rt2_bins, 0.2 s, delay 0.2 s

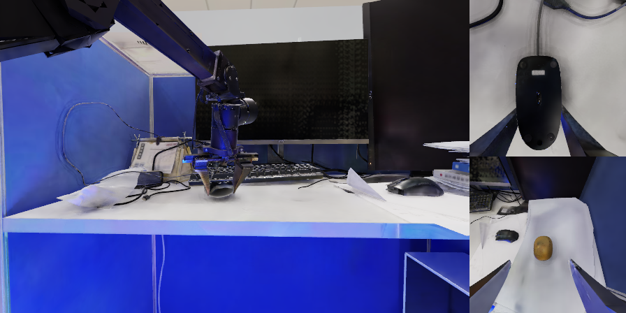R 326 -651 234, 76 0 -65, -1 -100 -1, 87. L 453 20 23, 25 8 -96, 32 -95 1, 59. Camera -38 -3 119, 100 -2 -4, -2 -100 0

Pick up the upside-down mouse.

0 129 136 129 137 128 130 0 126 129 135 127 128 127 116
